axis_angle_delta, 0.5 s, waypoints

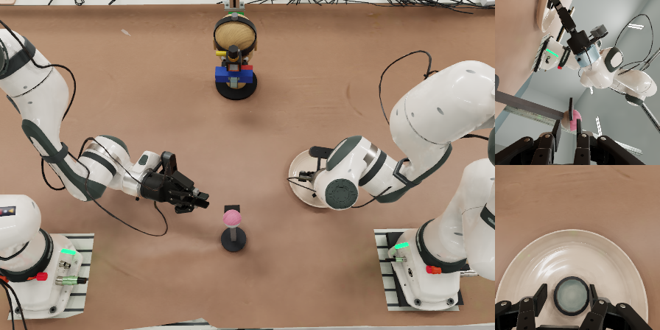R 234 -257 28, 49 -9 -87, -18 -98 1, 61. L 116 87 159, -36 -92 18, 48 -1 88, 25. Camera -202 -9 1072, 42 -2 -91, -3 -100 1

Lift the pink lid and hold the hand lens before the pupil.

right position: -2.2 -0.3 3.6; rotation: 0.09 0.99 0.07 0.7; gripper: 6.0
left position: 0.2 -0.2 -0.1; rotation: -0.69 -0.33 0.64 0.4; gripper: 2.4
